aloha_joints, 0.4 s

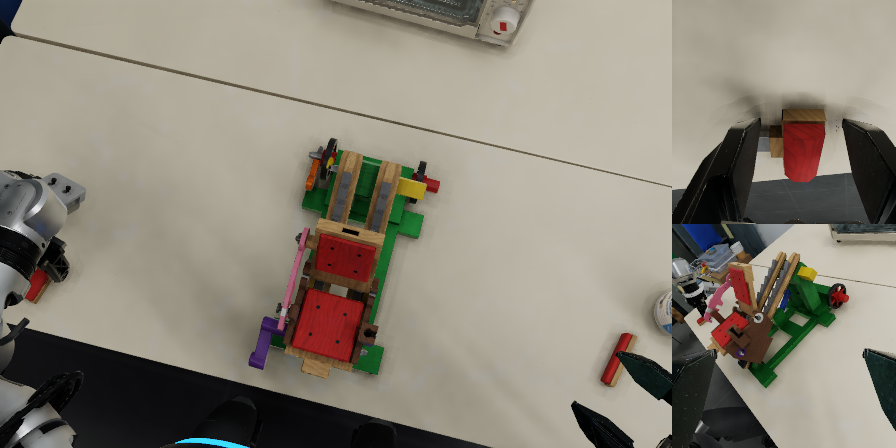R joints -99 -124 108 11 100 17 85, 206 -273 220, 52 81 -25, 67 -58 -46, 81. L joints -75 75 -80 30 -23 76 -67, 214 354 14, -24 6 -97, -26 -97 0, 48. Camera 143 -40 808, 25 6 -97, 23 -97 0
[-1.316, 1.306, -1.390, 0.531, -0.408, 1.320, -1.177, 0.58, -1.730, -2.167, 1.882, 0.186, 1.746, 0.297, 1.481, 0.99]

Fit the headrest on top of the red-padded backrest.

[-1.335, 1.317, -1.406, 0.519, -0.400, 1.326, -1.193, 0.00, -1.730, -2.167, 1.882, 0.186, 1.746, 0.297, 1.481, 1.00]
